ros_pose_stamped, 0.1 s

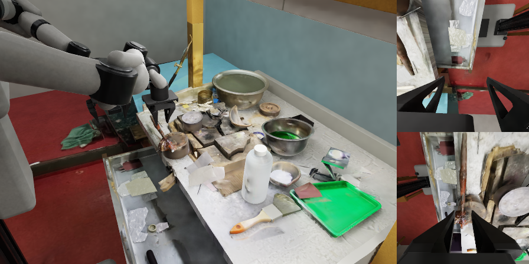R 438 47 309, -1 1 -100, 100 -5 -1, 34. L 303 173 289, 0 -1 -100, -100 2 0, 89. Camera 149 -741 839, 39 72 -57, 88 -48 0
right_pose: {position: {x: 0.4383, y: 0.0475, z: 0.3087}, orientation: {x: -0.723, y: -0.690, z: -0.001, w: 0.006}}
right_gripper: {position: 0.0340}
left_pose: {position: {x: 0.3025, y: 0.1731, z: 0.2895}, orientation: {x: 0.699, y: -0.715, z: 0.006, w: 0.003}}
left_gripper: {position: 0.0890}

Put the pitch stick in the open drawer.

right_pose: {position: {x: 0.4372, y: 0.0471, z: 0.3067}, orientation: {x: -0.721, y: -0.693, z: 0.002, w: 0.005}}
left_gripper: {position: 0.0896}
